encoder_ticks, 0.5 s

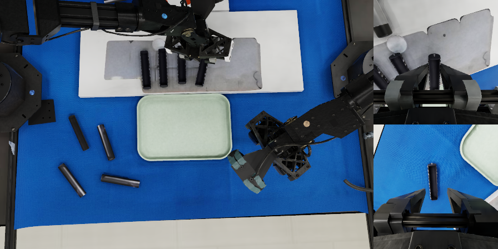R joints 31 2 30 1 53 -5, -177 -179 80, -4 6 -100, 81 59 0, 42. L joints 8 29 -4 -2 51 -66, 65 -47 53, 2 -23 -97, -26 -94 22, 18. Camera -268 10 925, 19 -1 -98, -4 -100 0
2404,2076,2392,2058,2650,1988,42,2135,2383,2005,2027,2627,1301,18

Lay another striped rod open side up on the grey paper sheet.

2423,2117,2398,2061,2667,1978,42,2150,2455,1882,2031,2806,1186,4
